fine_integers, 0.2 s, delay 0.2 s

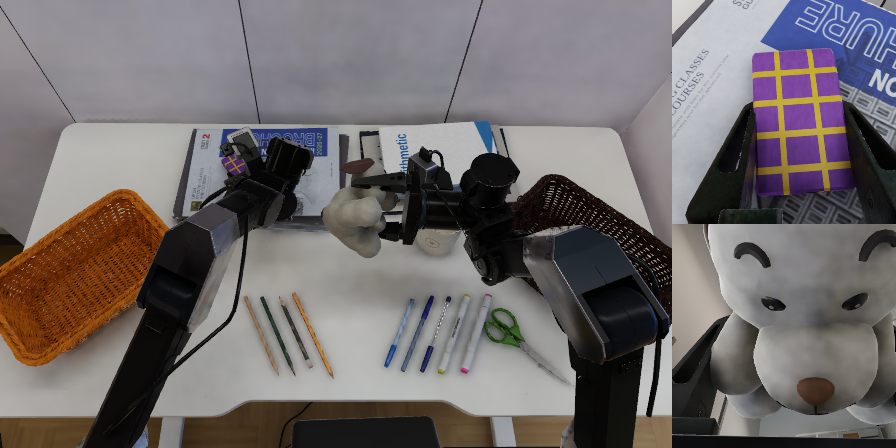R 385 -35 232, 8 100 -3, -22 -1 -98, 88. L 575 171 55, 73 42 -54, 50 -87 -1, 51. Camera -1 19 873, 49 -2 -87, -2 -100 2
38461,-3547,23224,-15814,2387,1126,8835,57516,17117,5535,-24691,-6568,-13432,5098

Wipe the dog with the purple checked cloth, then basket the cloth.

38800,-4066,23616,-15623,2151,1903,6213,56980,16847,8579,-24750,-6628,-13444,2814
